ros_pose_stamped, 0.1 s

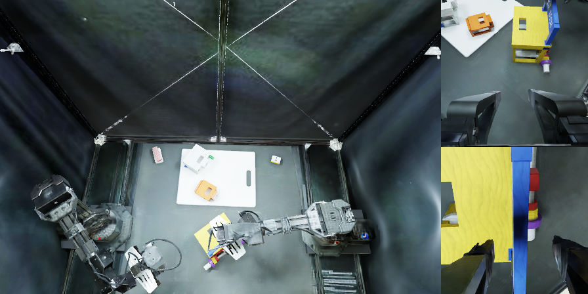R -69 -29 192, 0 0 -100, -80 -60 1, 39. L -132 198 204, 38 -48 -79, -77 -64 2, 38. Camera -177 10 1254, 42 -2 -91, 2 -100 3
right_pose: {position: {x: -0.0686, y: -0.0288, z: 0.1917}, orientation: {x: 0.895, y: -0.447, z: 0.000, w: 0.003}}
right_gripper: {position: 0.0392}
left_pose: {position: {x: -0.1323, y: 0.1982, z: 0.2040}, orientation: {x: 0.857, y: -0.400, z: 0.288, w: 0.147}}
left_gripper: {position: 0.0376}

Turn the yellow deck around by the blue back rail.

right_pose: {position: {x: -0.0675, y: -0.0294, z: 0.1713}, orientation: {x: 0.895, y: -0.447, z: 0.000, w: 0.007}}
right_gripper: {position: 0.0389}
left_pose: {position: {x: -0.1349, y: 0.1960, z: 0.1980}, orientation: {x: 0.856, y: -0.403, z: 0.293, w: 0.138}}
left_gripper: {position: 0.0382}
